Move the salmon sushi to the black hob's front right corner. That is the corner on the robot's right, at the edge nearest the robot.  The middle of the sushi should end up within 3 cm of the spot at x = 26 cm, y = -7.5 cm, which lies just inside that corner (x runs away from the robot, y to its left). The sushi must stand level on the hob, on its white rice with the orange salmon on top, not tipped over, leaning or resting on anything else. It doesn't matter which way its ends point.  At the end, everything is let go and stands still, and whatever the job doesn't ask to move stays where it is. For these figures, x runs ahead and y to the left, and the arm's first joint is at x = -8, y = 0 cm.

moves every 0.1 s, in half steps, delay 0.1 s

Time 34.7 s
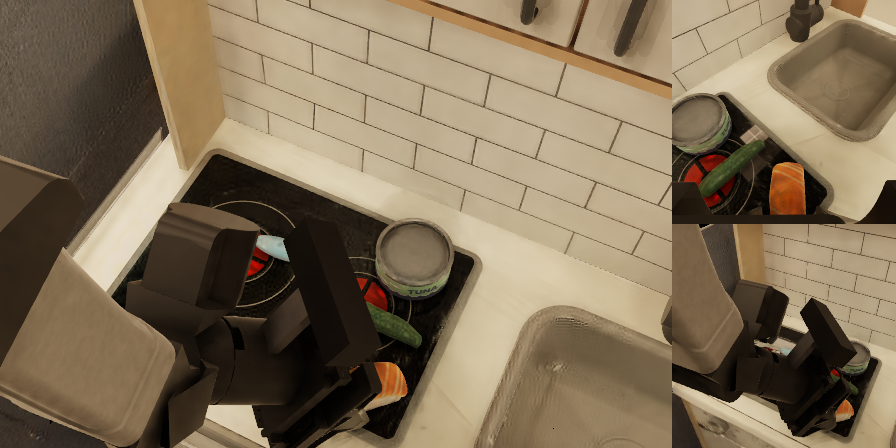C558 R502658312576561523531498405048

R431396474498502500523
R416406459492504502515
R441444454488508501509
R470472460488510501500
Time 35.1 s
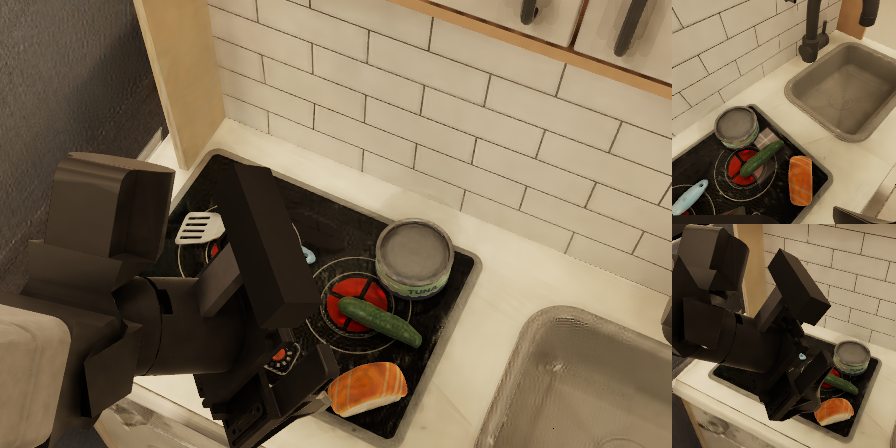C558 R492642313575559529535502406075

R494492468490512499500
R499492478494510498500
R501486490500508498500
R502484496502506496500
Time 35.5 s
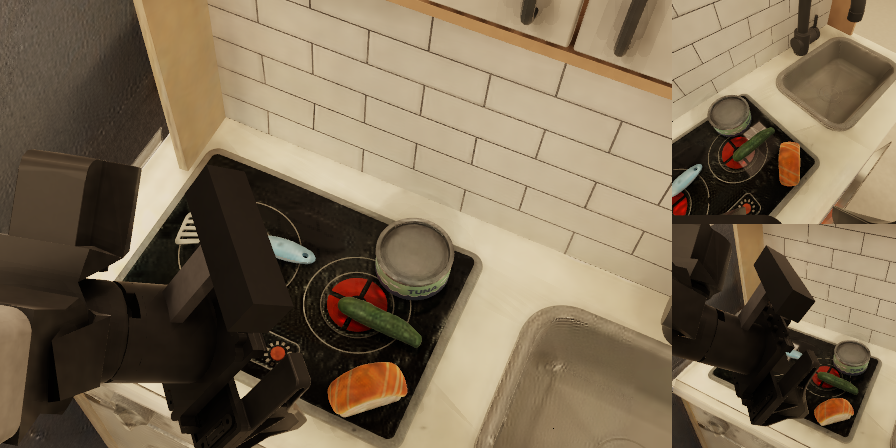C558 R489642309575561524533497405074

R502484500
R502482506
R500486508
R500492506
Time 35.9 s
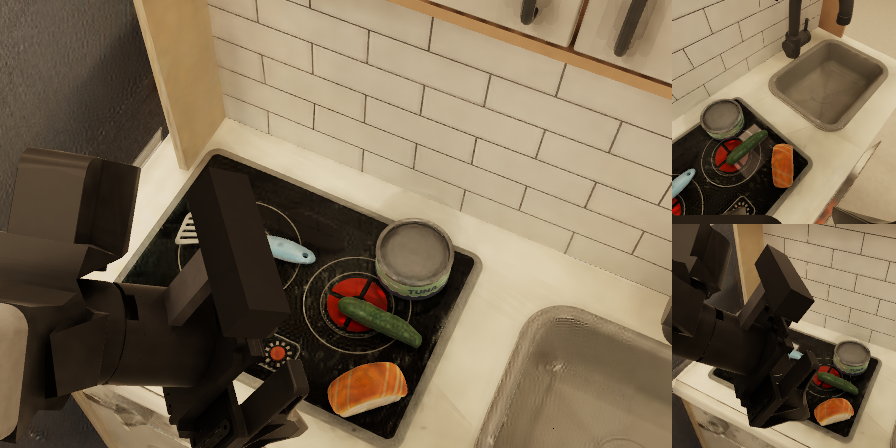C558 R490640308577560522529497405074

R498498504
hold
hold
hold
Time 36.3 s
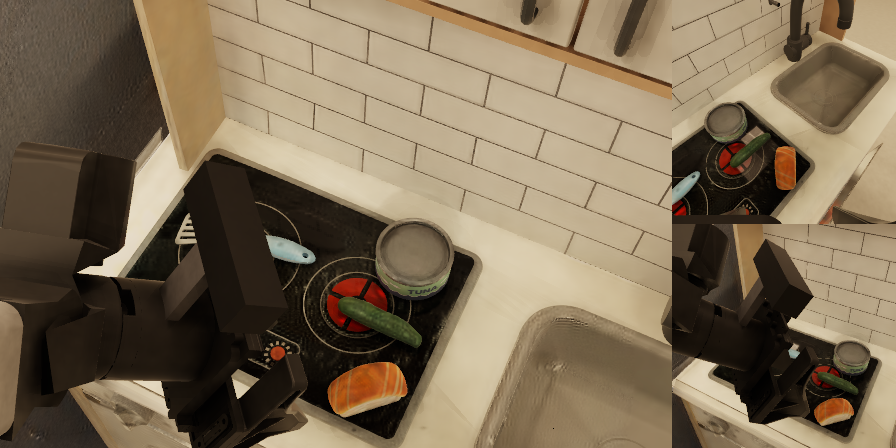C558 R490640308577560522530498405074

hold
hold
hold
hold
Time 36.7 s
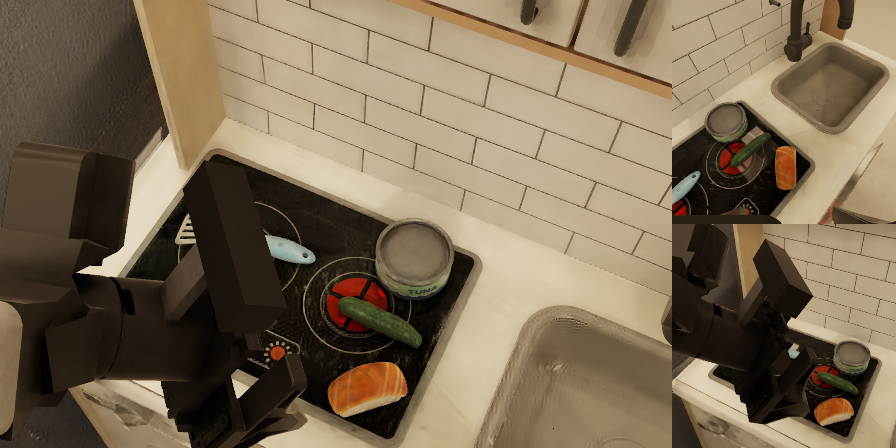C558 R490640308577560522530498405074

hold
hold
hold
hold
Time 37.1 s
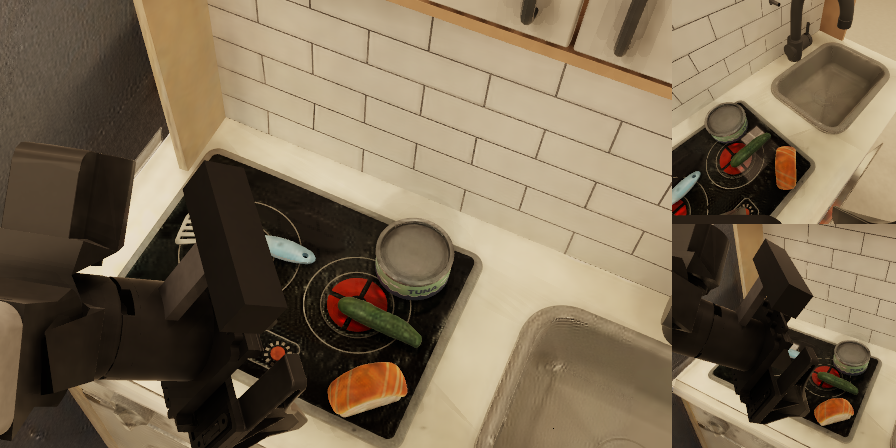C558 R490640308577560522530498405074

hold
hold
hold
hold
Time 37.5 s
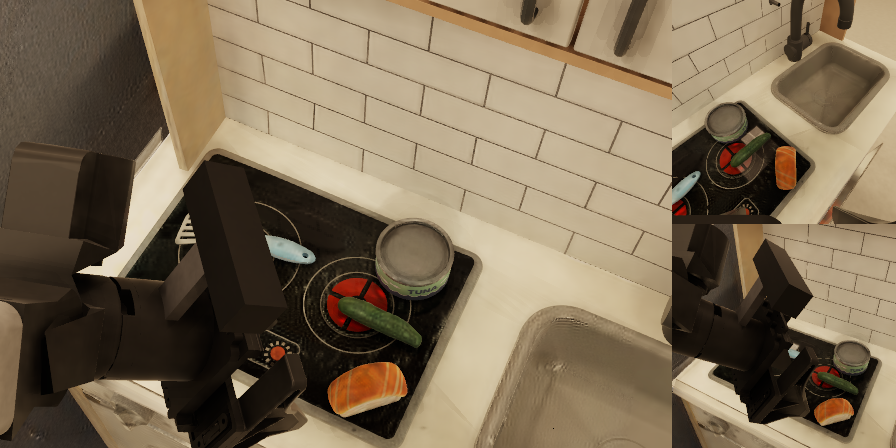C558 R490640308577560522530498405074

done
